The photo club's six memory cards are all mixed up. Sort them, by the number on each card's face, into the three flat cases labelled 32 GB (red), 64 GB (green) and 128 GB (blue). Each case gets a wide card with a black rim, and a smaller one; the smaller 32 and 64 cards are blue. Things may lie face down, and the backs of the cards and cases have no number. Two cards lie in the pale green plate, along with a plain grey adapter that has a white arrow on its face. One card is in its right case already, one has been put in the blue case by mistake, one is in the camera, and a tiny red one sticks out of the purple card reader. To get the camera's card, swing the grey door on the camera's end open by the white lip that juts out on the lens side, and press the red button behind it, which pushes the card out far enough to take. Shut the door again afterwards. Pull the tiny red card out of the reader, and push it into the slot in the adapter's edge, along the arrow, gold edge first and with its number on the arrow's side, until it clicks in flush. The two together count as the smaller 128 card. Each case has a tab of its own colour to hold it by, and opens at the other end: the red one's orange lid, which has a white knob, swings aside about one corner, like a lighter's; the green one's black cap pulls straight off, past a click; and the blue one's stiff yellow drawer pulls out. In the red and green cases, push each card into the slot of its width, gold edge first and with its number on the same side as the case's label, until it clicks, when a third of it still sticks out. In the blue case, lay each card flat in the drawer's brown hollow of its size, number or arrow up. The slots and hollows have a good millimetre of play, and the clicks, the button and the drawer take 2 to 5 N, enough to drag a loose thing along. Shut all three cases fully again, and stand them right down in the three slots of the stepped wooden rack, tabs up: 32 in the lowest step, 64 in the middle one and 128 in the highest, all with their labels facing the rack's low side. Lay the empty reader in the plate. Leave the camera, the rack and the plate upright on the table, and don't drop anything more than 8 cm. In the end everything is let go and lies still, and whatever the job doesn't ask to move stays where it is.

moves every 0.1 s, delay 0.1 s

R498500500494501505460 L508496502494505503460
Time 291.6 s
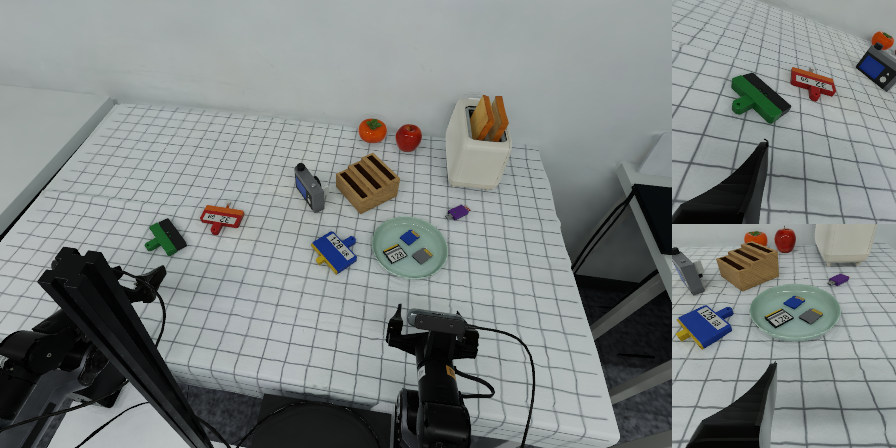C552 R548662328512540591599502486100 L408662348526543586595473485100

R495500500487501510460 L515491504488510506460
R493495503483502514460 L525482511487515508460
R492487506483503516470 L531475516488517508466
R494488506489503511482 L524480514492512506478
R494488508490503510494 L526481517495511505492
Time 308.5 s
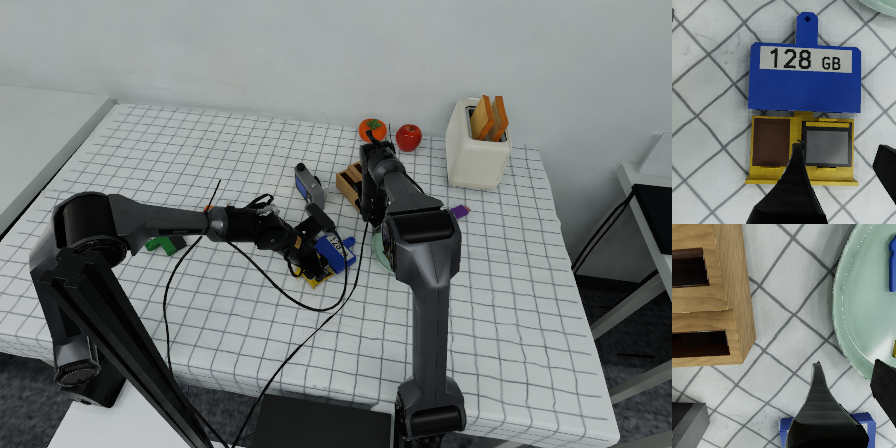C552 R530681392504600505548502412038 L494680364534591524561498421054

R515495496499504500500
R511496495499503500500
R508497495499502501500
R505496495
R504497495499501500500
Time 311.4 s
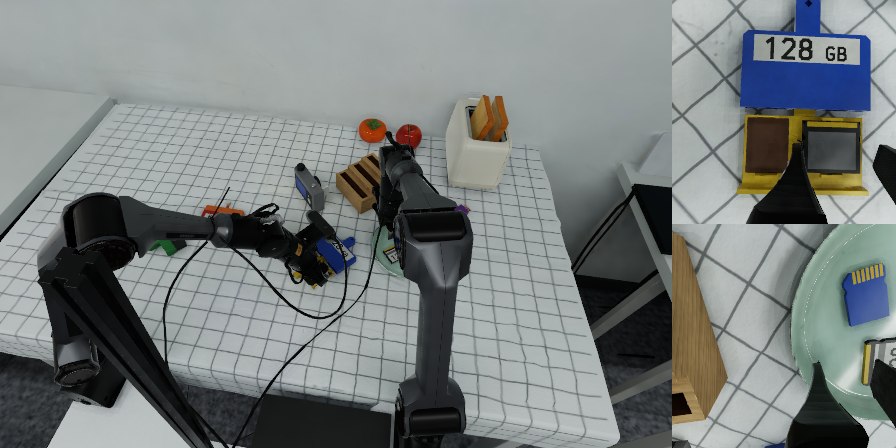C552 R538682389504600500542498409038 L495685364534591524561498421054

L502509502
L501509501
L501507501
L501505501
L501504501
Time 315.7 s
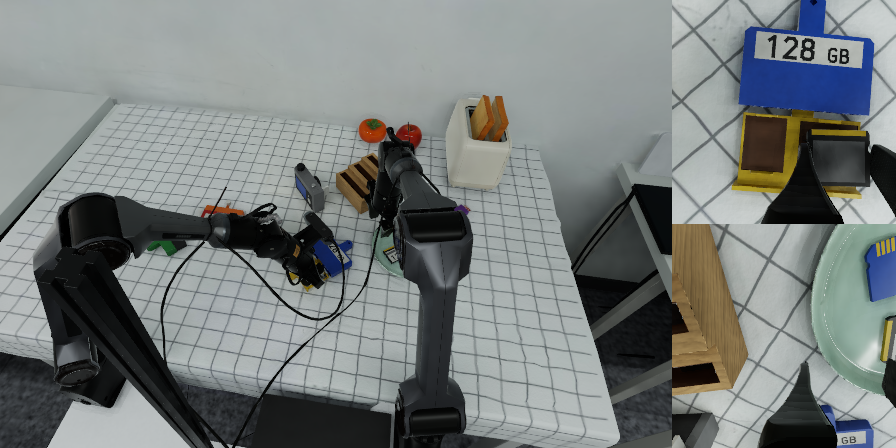C552 R530679392492600504539507408056 L493684362532592522561497421045

R461490502501503516500 L497476513499495490490
R459491500501504517500 L493477515497494488490
R457490500500504518500 L491476517496492485490
R461491500500504517500 L492475518497492485490
R460491498499504517500 L490474520497491483490
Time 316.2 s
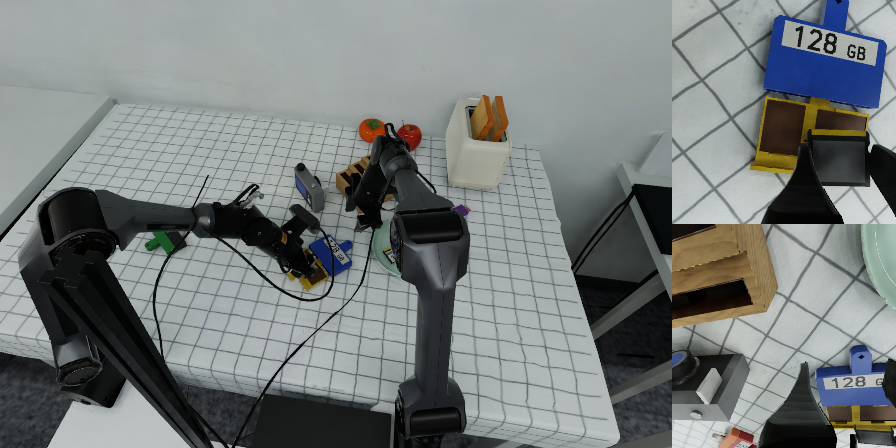C552 R513675392469595505531515406056 L487681364538591516568484428045

R458491498498505518500 L487473522496490482490
R464493498498504516500 L489475520497491484490
R463492496497505517500 L486475523496489484490
R460492496496506519500 L483475524496488483490
R468494496496505515500 L487477520497490485490
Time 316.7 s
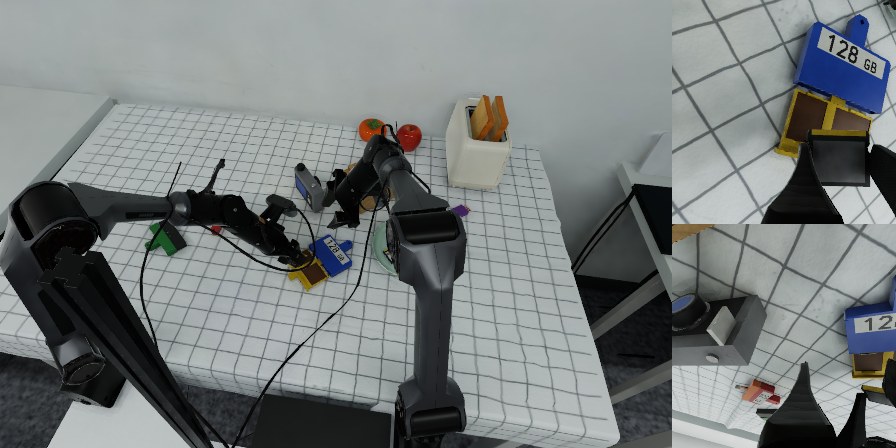C552 R498671391449586505522518404056 L481678369552585511572464441045

R465492496495506517500 L483478521496489485490
R462492495494506518500 L480478521494488484490
R471495497495505514500 L485480516496492487490
R470495497494506516500 L483479519496491486490
R468495497492508518500 L480479520494489484490
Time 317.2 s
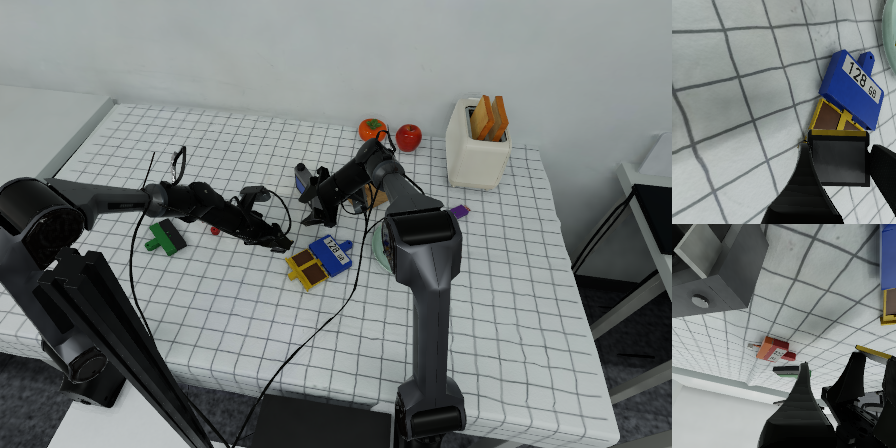C552 R484666389432573504512517402056 L473675375563577511573446458045

R464495497489510520500 L475479521492487482490
R464495498488511521500 L472478524492486481490
R466497499486511520500 L472479524492486481490
R469499500485511520500 L472481523491486481490
R473505501484512518500 L472484522491486482490
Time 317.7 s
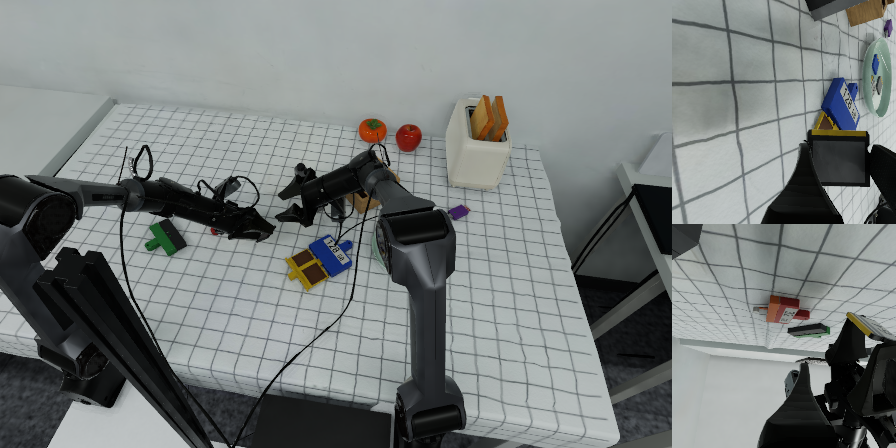C552 R470662389414550506494503400056 L461672382578562513563423487045

R478509502484512516500 L474486521491487483490
R485511502487510511500 L481487517495490487490
R487514503490507507500 L485489514497492489490
R488515502492505505500 L486490513498493491490
R488516501493504504500 L487490512499494492490
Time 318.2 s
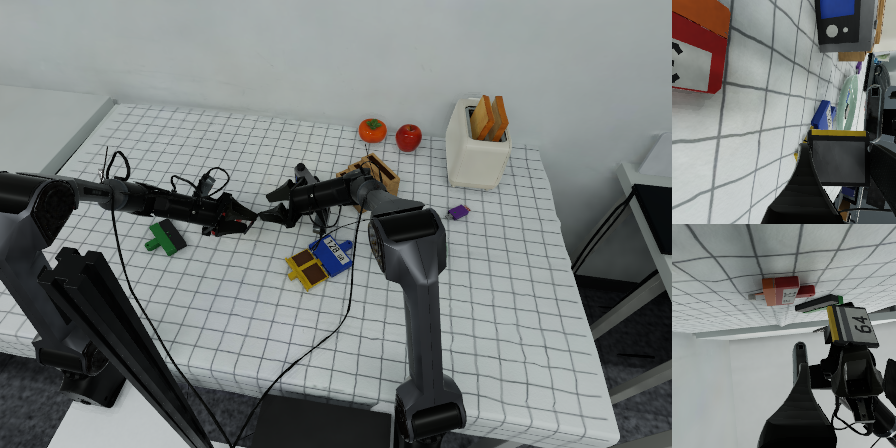C552 R463664390408539510485488402056 L454671386584551516551414505045

R490515501494504503500 L488490512500495493490
R493514501495503502500 L491490510501496495490
R494513501495503501500 L493491508502497496490
R493512500496502500500 L495491507502497497490
R492511501497502500500 L495491507502497497490
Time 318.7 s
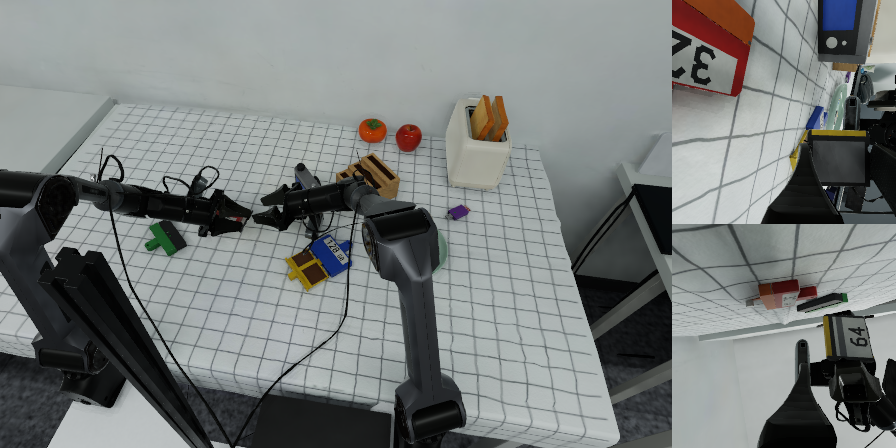C552 R460667390408537510483485403056 L452671388586548518547412510045

R492510501497502500500 L495491507503498497490
R494507502 L496491507503498498490
R497505502 L497490506503498498490
R499504502 L498490506504499498490
R500504502 L498490506504499499490
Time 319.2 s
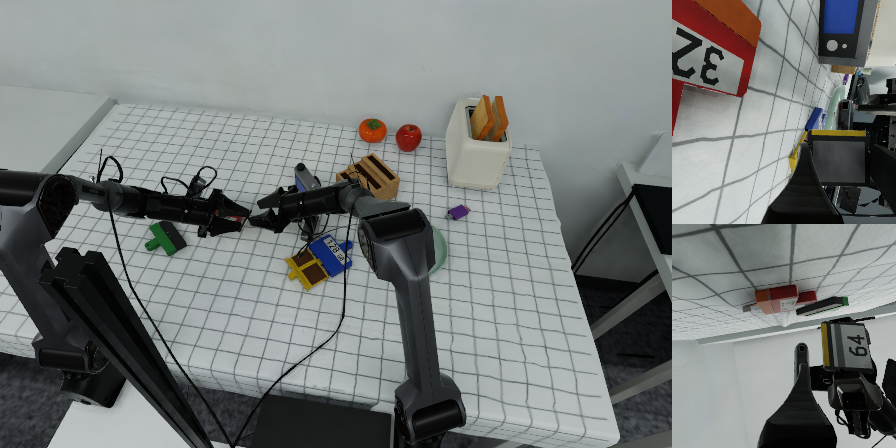C552 R458668390408537510483484403056 L451671388586547518546412511045

R500504502 L497490506504499499490
R500504502 L498491505504499499490
R500504502 L499492504504499499490
R500503501 L500494503
L500496502
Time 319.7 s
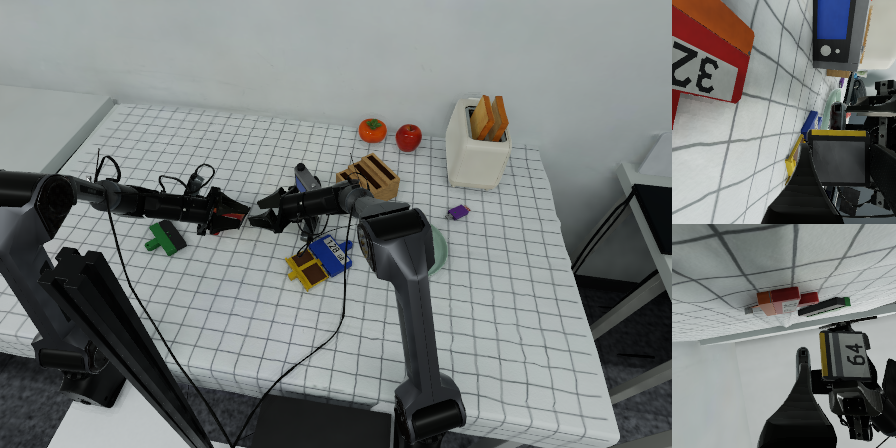C552 R458669390408538511482483403056 L451669390587545521544411509045

hold
hold
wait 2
R509496499 L501503497494502506490
R519492498501499499500 L501507493489504512490
R520491496503498498500 L501510491485504518490
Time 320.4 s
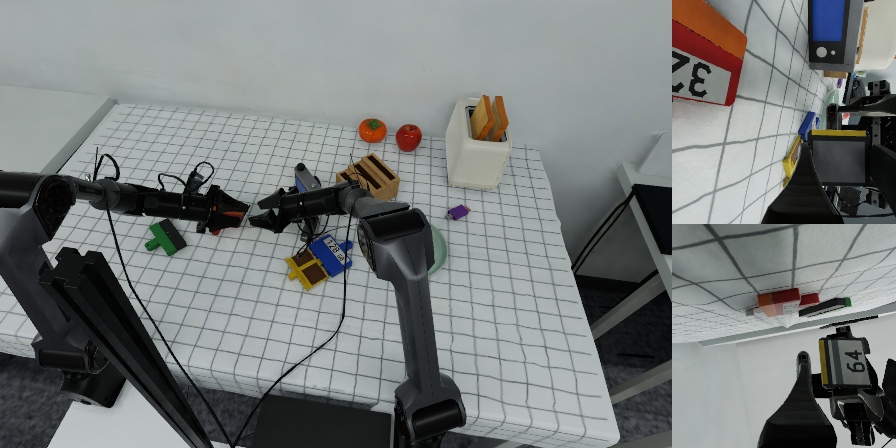C552 R460668390408538511481483403056 L451669389585551516549414513045

R520491495505497497500 L501514489485504522490
R519493493508494494500 L500515490487501524490
R519495492511492492500 L499515492488500525490
R523496492515490490500 L498515493491498526490
R526497492518489489500 L498513494493497526490
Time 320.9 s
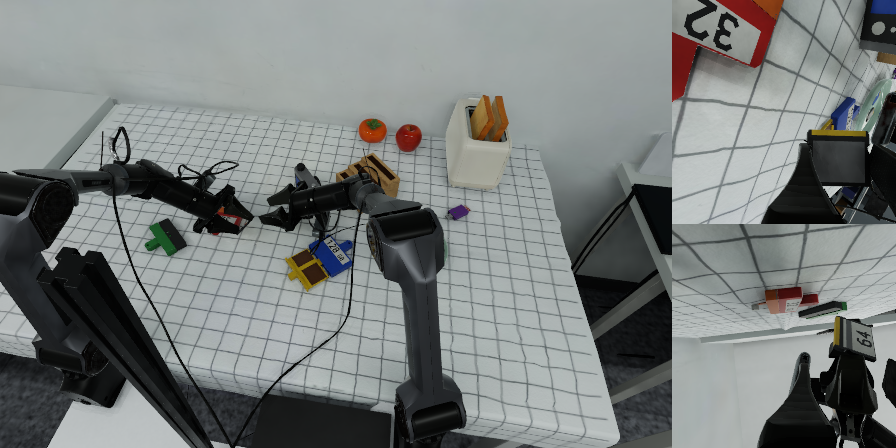C552 R466666390410543510486494401056 L452672385568573502571434523045

R528498491520488487500 L498512495496495527490
R529500491520487486500 L498512497499494527490
R530501491520486486500 L498511498502493526490
R531502492519486486500 L498510499504493526490
R531503491519485486500 L499509500507492525490
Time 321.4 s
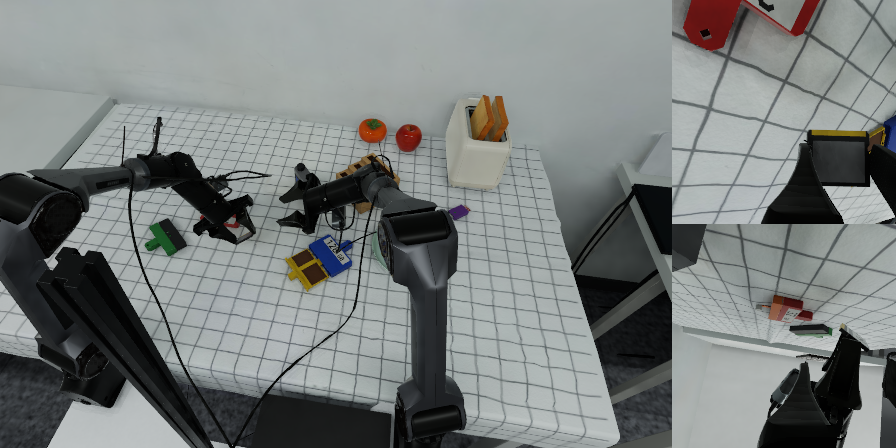C552 R476665389417554510502521402056 L452677379537593498589465529045

R530503490519485486500 L500508501509492524490
R530504490518484486500 L501509500512491522490
R531504491518484486500 L502509501514491521490
R531504491517483486500 L502510500517491520490
R531504491517483486500 L503511499518491518490
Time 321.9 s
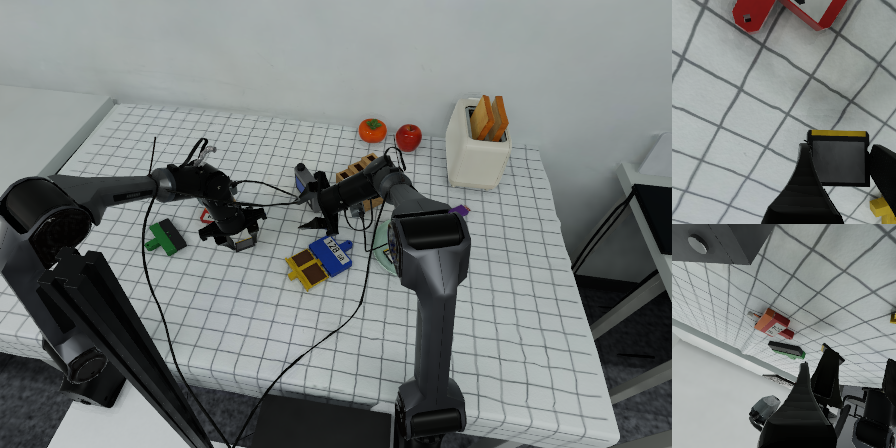C552 R486666387425566509526541413056 L452679377505599513593491536045

R531505491517482485500 L503512498520491515490
R531505491517482485500 L503514496520492513490
R532506491516482485500 L502516497517494509490
R532506491516482486500 L502517499513496506490
R532506492515481486500 L502519502508499502490
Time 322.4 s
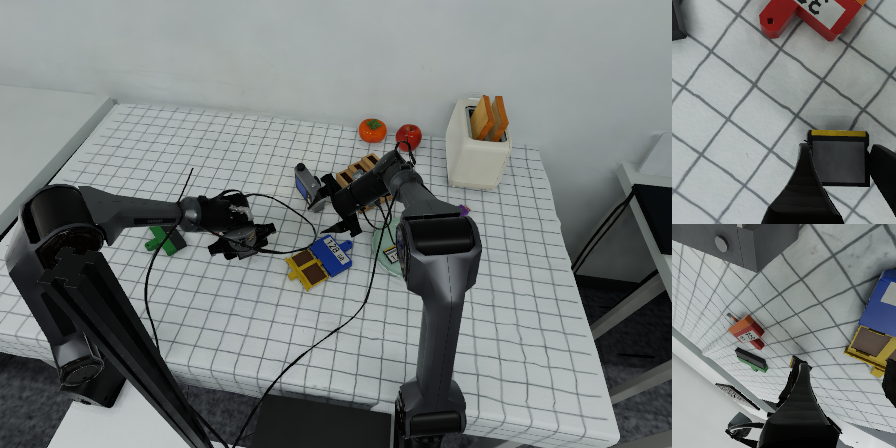C552 R496667385436576509552552432056 L452683375484592535589499545045

R532506493515481485500 L503520503504500501490
R532506493515481485500 L504517502
R532507492514480485500 L504513501
R533507493514480485500 L504509500
R533507494514480485500 L504507500
